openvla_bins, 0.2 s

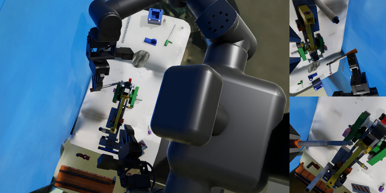R -192 -42 1021, -22 75 63, 42 65 -63, 15. L -73 131 984, -20 -73 65, 53 -64 -56, 27. Camera 1150, 0 -19 -98

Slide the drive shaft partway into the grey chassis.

117 149 143 101 154 163 0 128 128 128 128 128 128 68
